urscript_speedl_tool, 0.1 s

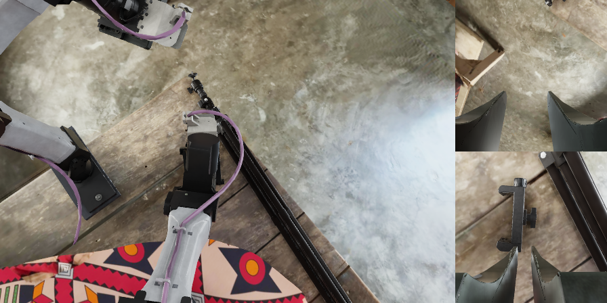R -51 809 239, -1 74 67, 100 -2 5, 13. L -161 557 440, 37 89 27, -37 41 -83, 43. Camera 893, 0 95 32, 100 0 0

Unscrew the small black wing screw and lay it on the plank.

speedl(in_tool([-0.022, -0.020, -0.014, -0.01, -0.44, 0.13]), a=5) # right
rq_move(97) # right
speedl(in_tool([0.003, 0.006, 0.008, 0.00, 0.00, 0.00]), a=5) # left
rq_move(128) # left
